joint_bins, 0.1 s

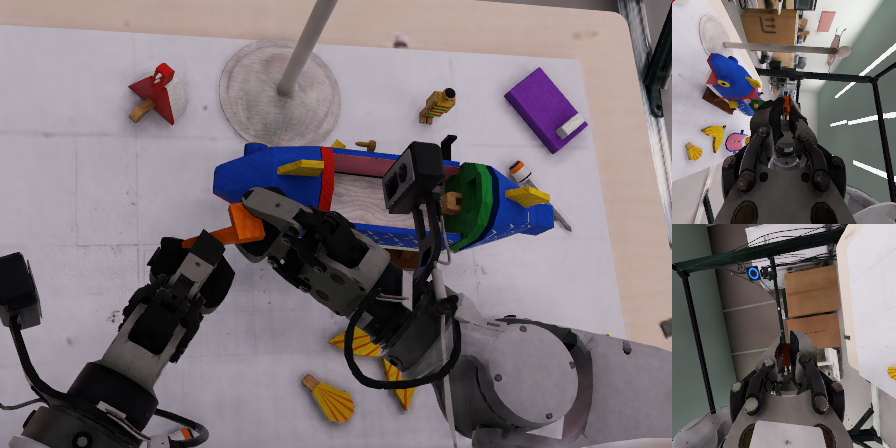R joints -62 -55 11 -103 33 -16 -20, 328 88 264, 64 77 -5, -12 4 -99, 10. L joints 86 -28 -22 -117 -23 -30 35, 288 127 270, 84 -53 -11, 12 -3 99, 5. Camera 147 199 852, 26 -28 -92, -8 -96 27

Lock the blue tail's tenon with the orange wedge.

128 128 128 128 128 128 128 51 128 128 128 128 128 128 128 0
